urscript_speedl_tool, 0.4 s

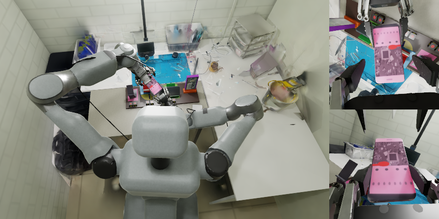R -54 941 706, -58 -7 81, 77 -38 52, 66. L -80 882 705, 27 92 29, -77 39 -51, 80. Camera 1140, 1 87 50, 100 -1 0

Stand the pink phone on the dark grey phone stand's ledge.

speedl(in_tool([0.001, -0.001, -0.001, 0.00, 0.00, 0.00]), a=5) # right
rq_move(190) # right
speedl(in_tool([0.000, 0.000, 0.000, 0.00, 0.00, 0.00]), a=5) # left
rq_move(50) # left
